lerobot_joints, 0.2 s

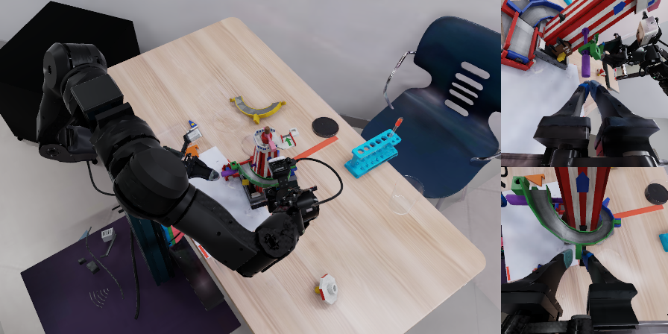R joints 44 44 -75 65 31 43 -2, 307 -102 100, 16 67 -73, 97 -25 -1, 15. L joints 26 -13 16 88 -58 -27 16, 206 8 113, 64 -71 -28, -18 -50 85, 0. Camera -98 -572 1094, 33 47 -82, 83 -56 1
{"right_j1.pos": 43.7, "right_j2.pos": 43.5, "right_j3.pos": -75.2, "right_j4.pos": 64.6, "right_j5.pos": 31.3, "right_j6.pos": 43.1, "right_j7.pos": -2.4, "right_grip.pos": 16, "left_j1.pos": 25.8, "left_j2.pos": -13.1, "left_j3.pos": 15.7, "left_j4.pos": 87.9, "left_j5.pos": -57.9, "left_j6.pos": -26.5, "left_j7.pos": 15.6, "left_grip.pos": 0}

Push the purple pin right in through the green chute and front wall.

{"right_j1.pos": 43.7, "right_j2.pos": 43.5, "right_j3.pos": -75.2, "right_j4.pos": 64.6, "right_j5.pos": 31.3, "right_j6.pos": 43.1, "right_j7.pos": -2.4, "right_grip.pos": 16, "left_j1.pos": 25.5, "left_j2.pos": -13.1, "left_j3.pos": 15.7, "left_j4.pos": 88.1, "left_j5.pos": -58.0, "left_j6.pos": -25.5, "left_j7.pos": 15.5, "left_grip.pos": 0}
